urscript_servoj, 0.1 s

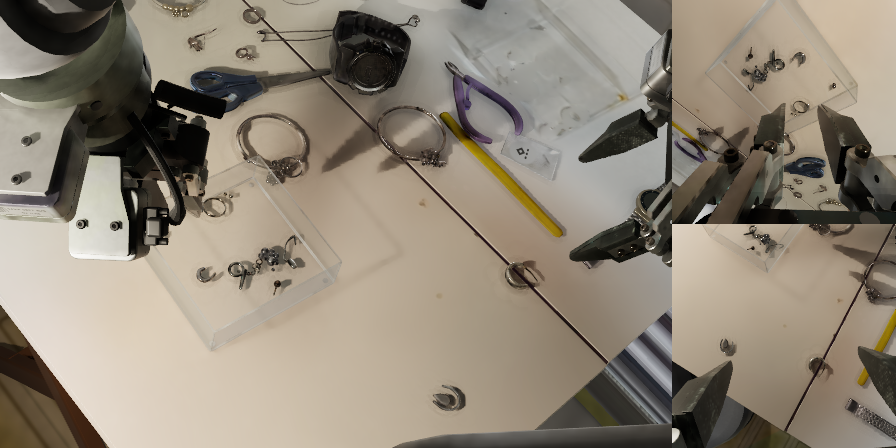R joints -89 -31 51 127 83 -33 -23, 359 -135 158, 16 44 -88, 94 -34 0, 88. L joints 105 42 -59 -123 30 -29 21, 392 145 103, 18 -33 -93, 25 93 -28, 24. Camera -2 199 699, 52 -23 -82, -12 -97 20
servoj([-1.5507, -0.5376, 0.8863, 2.2113, 1.4462, -0.5723, -0.4087]) # right
rq_move(0) # right
servoj([1.8249, 0.7304, -1.0294, -2.1432, 0.5190, -0.5081, 0.3645]) # left
rq_move(186) # left

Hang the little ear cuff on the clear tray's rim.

servoj([1.8714, 0.7419, -1.0631, -2.1554, 0.8458, -0.5687, 0.2556]) # left
rq_move(189) # left
